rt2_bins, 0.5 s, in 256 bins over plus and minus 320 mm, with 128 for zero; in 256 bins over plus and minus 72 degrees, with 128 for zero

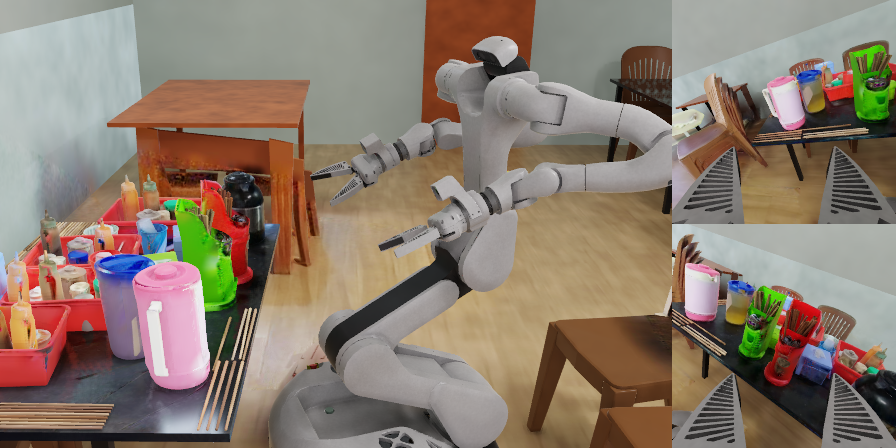R 107 -257 243, 93 1 -37, 13 -94 32, 119. L 115 249 252, 94 -2 -34, -12 -95 -27, 119. Base. Camera 738 1653 871, -31 -89 -34, -94 33 0

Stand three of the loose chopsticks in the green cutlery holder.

0 128 128 128 128 128 128 2 128 128 128 128 128 128 2 138 128 127
